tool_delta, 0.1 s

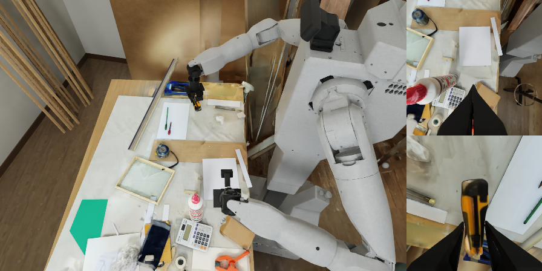R -46 1121 1050, 2 100 -8, -96 -1 -28, 41. L 87 986 409, -2 88 48, 100 1 2, 0. Camera 1195, 0 82 58, 100 0 0

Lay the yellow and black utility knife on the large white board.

R521535503499501512474 L500500500500500500500
